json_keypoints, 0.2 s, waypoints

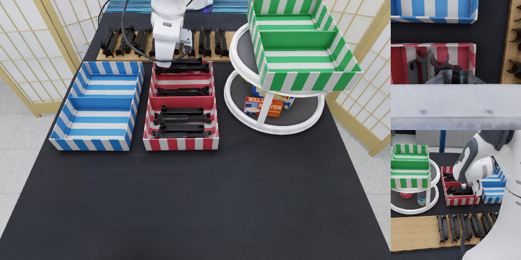R 523 -56 106, 0 -17 -99, -100 -6 1, 15. Camera 1133 71 566, -59 -3 -81, -5 100 0
{"arm": {"points": [522.6, -35.7, 224.7, 540.7, -55.2, 106.4, 505.7, -57.3, 106.6]}}

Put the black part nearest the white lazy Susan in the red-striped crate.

{"arm": {"points": [524.8, -36.0, 182.1, 535.9, -56.3, 63.9, 516.0, -57.5, 64.0]}}
